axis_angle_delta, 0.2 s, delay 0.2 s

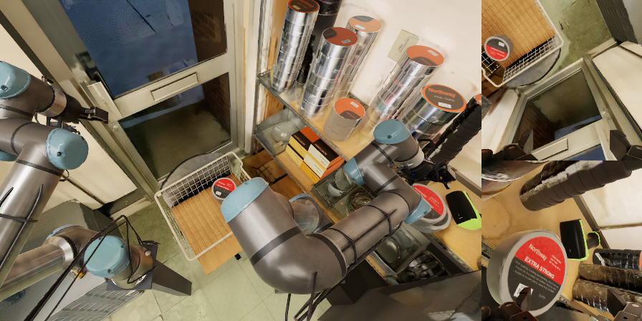R 158 -672 192, -25 -70 -67, -22 -63 75, 87. L 378 418 305, 46 1 -89, 1 100 2, 88. Camera -162 -43 889, 54 -2 -84, -3 -100 0

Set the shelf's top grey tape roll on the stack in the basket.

right position: 0.7 1.1 -3.0; rotation: -0.91 0.39 -0.10 6.1; gripper: 8.8
